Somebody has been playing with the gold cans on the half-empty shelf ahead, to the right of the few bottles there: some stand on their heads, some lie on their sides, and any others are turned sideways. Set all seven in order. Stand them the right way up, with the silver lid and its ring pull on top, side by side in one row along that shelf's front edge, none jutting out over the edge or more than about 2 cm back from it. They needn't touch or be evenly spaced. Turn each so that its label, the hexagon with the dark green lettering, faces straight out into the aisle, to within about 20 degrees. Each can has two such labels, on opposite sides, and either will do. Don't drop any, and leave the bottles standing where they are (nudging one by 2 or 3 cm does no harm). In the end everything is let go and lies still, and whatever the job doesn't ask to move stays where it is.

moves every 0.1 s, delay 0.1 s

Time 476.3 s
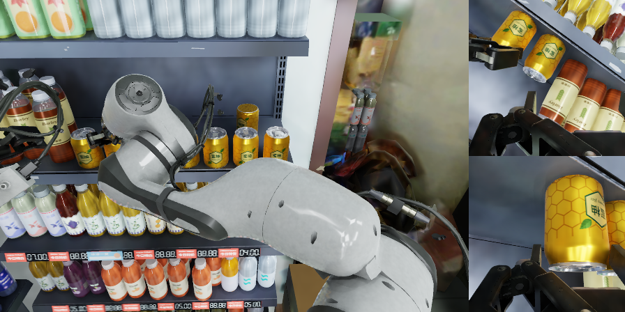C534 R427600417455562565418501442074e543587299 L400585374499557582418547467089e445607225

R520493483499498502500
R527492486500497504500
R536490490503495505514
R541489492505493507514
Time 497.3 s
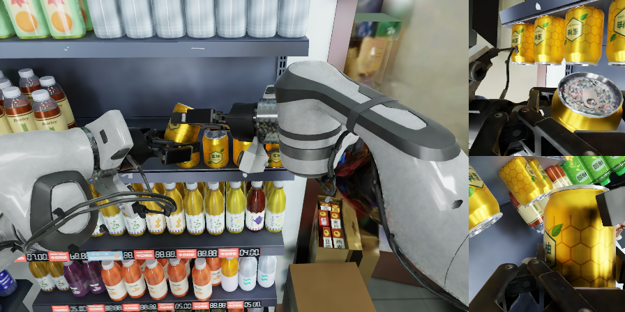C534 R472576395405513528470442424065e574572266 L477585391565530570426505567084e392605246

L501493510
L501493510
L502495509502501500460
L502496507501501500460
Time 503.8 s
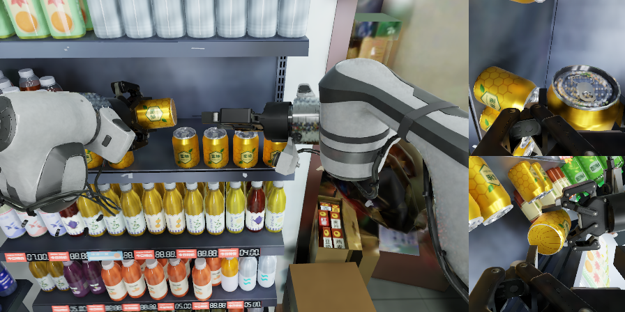C534 R487574390405514528469443424081e579573258 L453580411530540587498409542067e401595251

L498497502525532565490
L498498502526532565490
L498498502526532565490
L498498503526532565490
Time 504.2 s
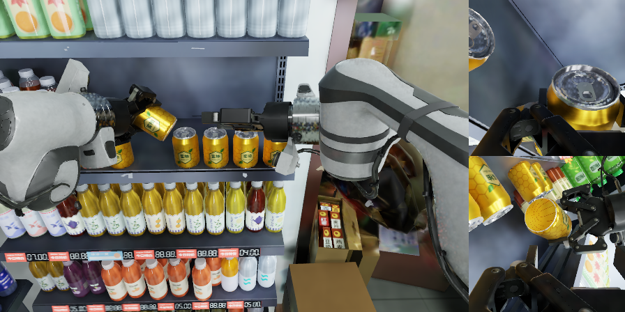C534 R487574390405514528469443424081e579573258 L453580411531540587564424512067e392599255

L498498503526531566490
L493511507519518552490
L488525510513504537490
L488527510507497523490
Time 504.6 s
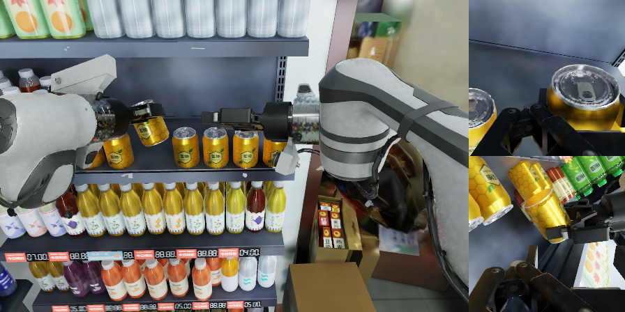C534 R487574390405514528469443424081e579573258 L452581411529539587594471482067e385603259

L490536511506491518490
L493537512507488515490
L496532512507488513490
L498531513505489512490
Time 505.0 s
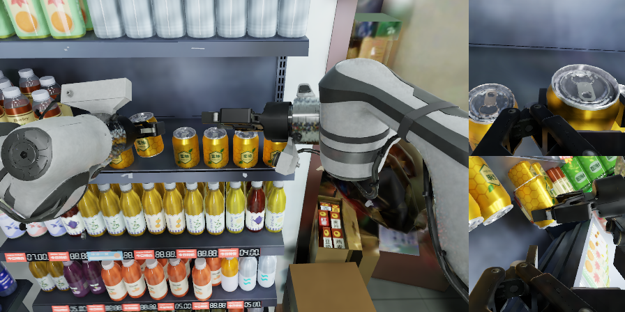C534 R487574391405514528469443424081e579573258 L449590412516538591598487488067e390601255

L499527515504490510490e541472494
L498523515504492509490
L499517517503495507490
L499512518502497506490
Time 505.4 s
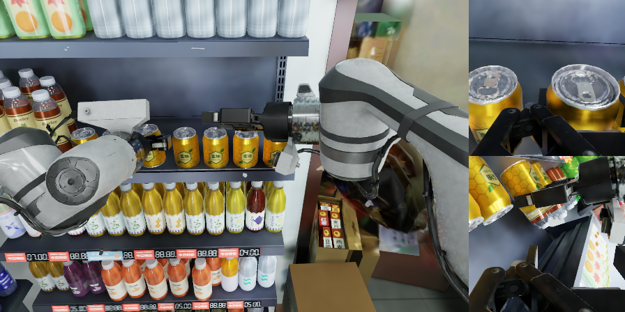C534 R487574391405514528469443424081e579573258 L449598415504536593600495498067e400594252

L499507517502498505490
L498504517502499505490
L498502515502499504490
L498501514502499504490
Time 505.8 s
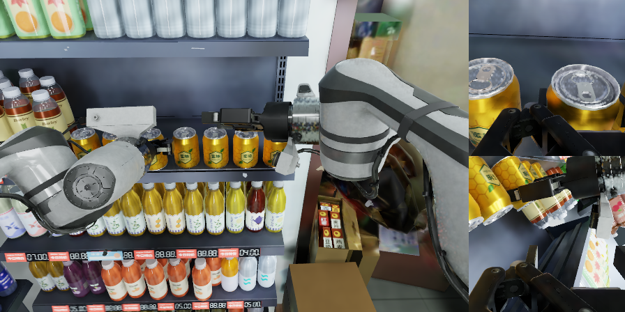C534 R487574391405514528469443424081e579573258 L449603417501536593600496500067e404591254

L498502514502500504490
L498501512502500504490
L497499511502500504490
L497499509501500504490
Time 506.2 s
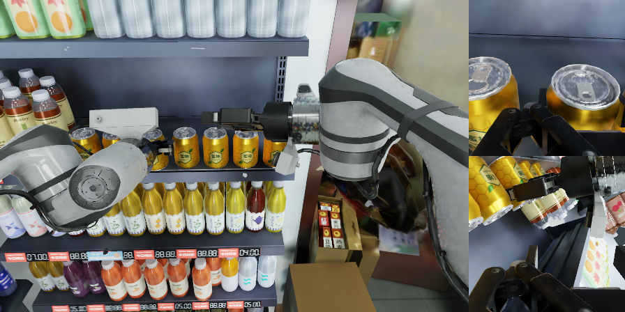C534 R487574390405514528469443424081e579573258 L449604419500536593600497501067e406589255

L497499508501500504490
L497499508501500504490
L497499508501500504490
L498499507501500503490
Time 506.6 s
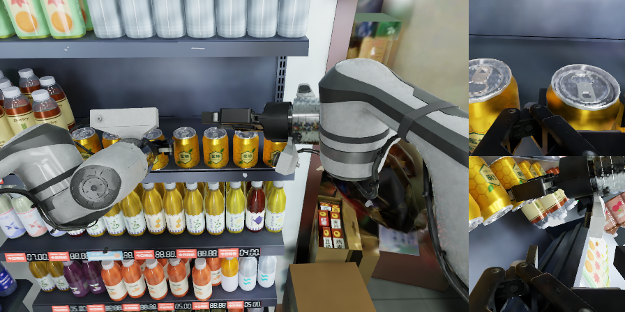C534 R487574390405514528469443424081e579573258 L449604420500535593600498501067e406589256

L498499505
L499499503
hold
hold
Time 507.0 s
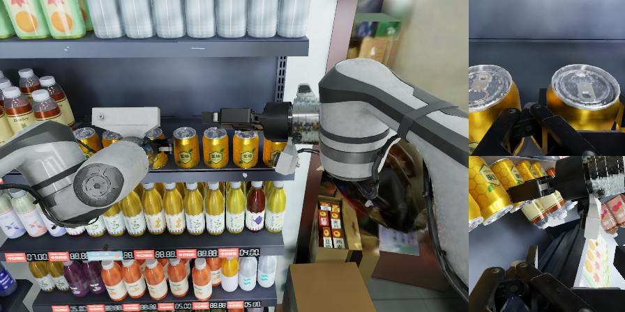C534 R487574390405514528469443424081e579573258 L449604421499535594600500501067e408587257

hold
hold
hold
hold
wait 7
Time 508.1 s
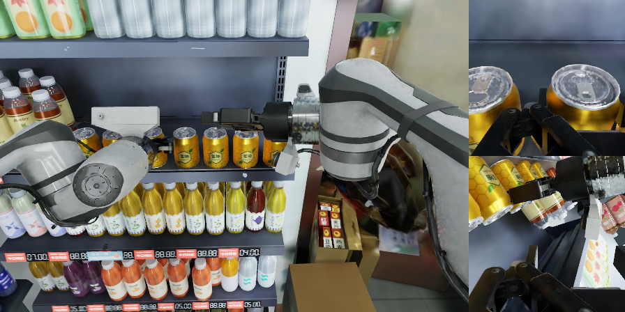C534 R487574390405514528469443424081e579573258 L449603421499535594600500501067e408587257

hold
hold
L501502499500500500514
L501502499500500500508
L500499491500500500508
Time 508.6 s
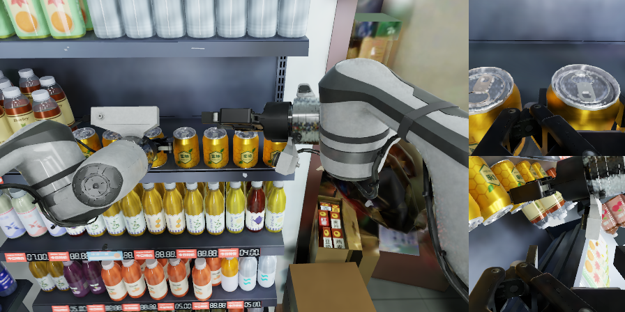C534 R487574390405514528469443424081e579573258 L448603421499534594600500501070e407588256

L500496482
L500493470
L500494462
L499497460497500501500
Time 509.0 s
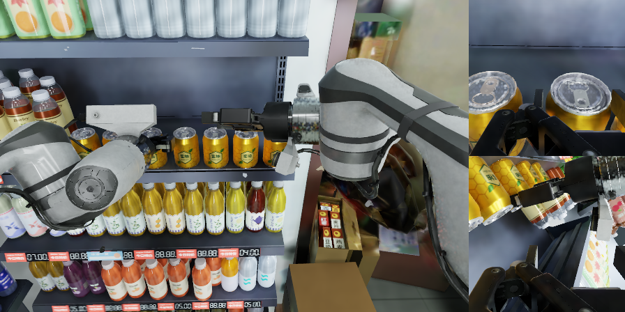C534 R487574390405514528469443424081e579573258 L448599418500532595600499501075e406590253

L499500462496500501514
L500504467496500501514
L502506472496501502511
L503508477496501502500
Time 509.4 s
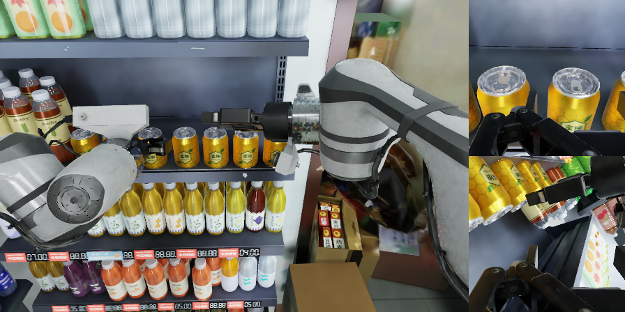C534 R487574390405514528469443424081e579573258 L447595408499531595600498501088e402598245

L504509482495501502500
L504510484495501501500
L505510486495501501500
L505510487495501502500
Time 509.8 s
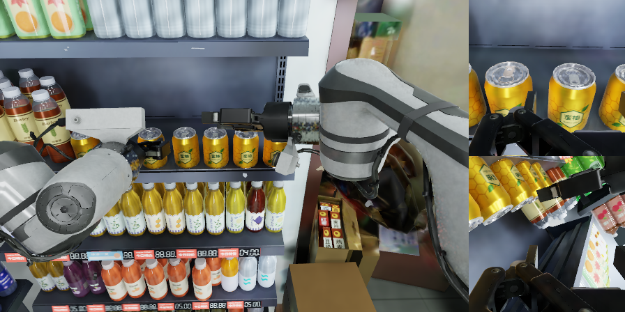C534 R487574390405514528469443424081e579573258 L447594404499531595600499501089e400603242

L505509487495501502500
L505510489495501502500
L505510492495501502500
L505512494495501502500
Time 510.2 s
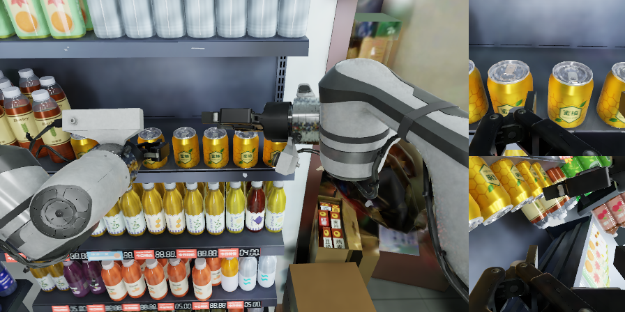C534 R487574390405514528469443424081e579573258 L447593401499531595600499501089e398606240

L506512496495501501500
L506513497495501501500
L506512497495501501500
L505510497496501502500
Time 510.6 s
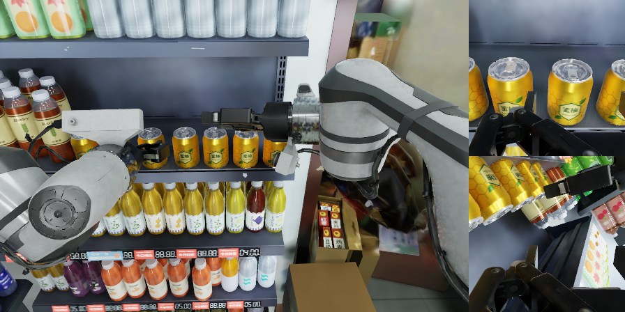C534 R487574390405514528469443424081e579573258 L448594401499532595600499501089e398606240

L503506498
L501503499
hold
hold
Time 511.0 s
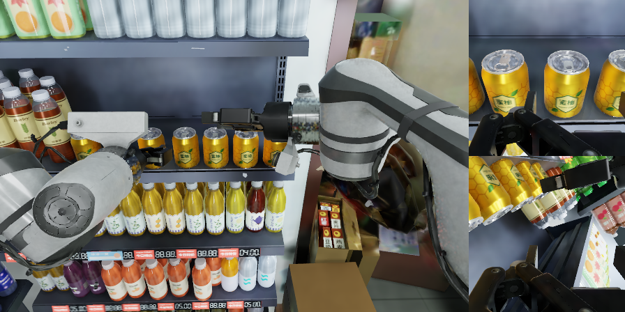C534 R487574390405514528469443424081e579573258 L449596400500535594600500500089e397606241

hold
hold
hold
hold
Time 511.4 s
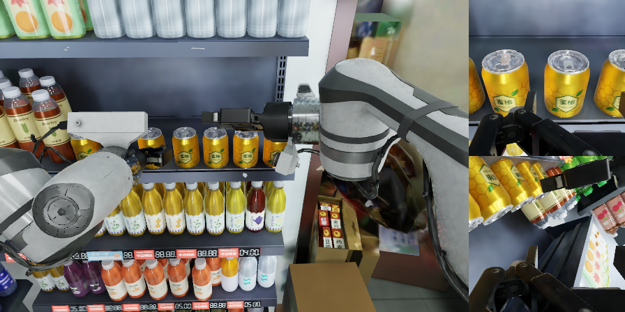C534 R487574390405514528469443424081e579573258 L449596400500535594600500500089e397607241

hold
hold
hold
hold
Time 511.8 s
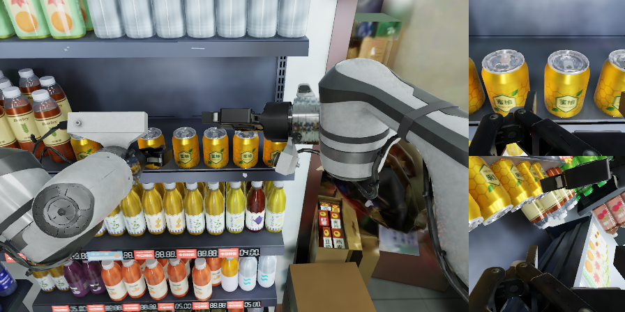C534 R487574390405514528469443424081e579573258 L449596400500535594600500500089e397607241

hold
hold
hold
hold
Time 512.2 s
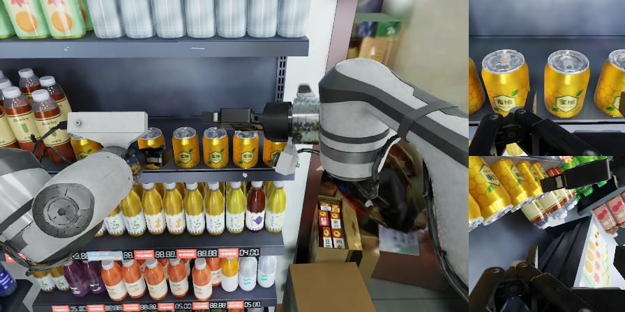C534 R487574390405514528469443424081e579573258 L449596400500535594600500500089e397607241

done
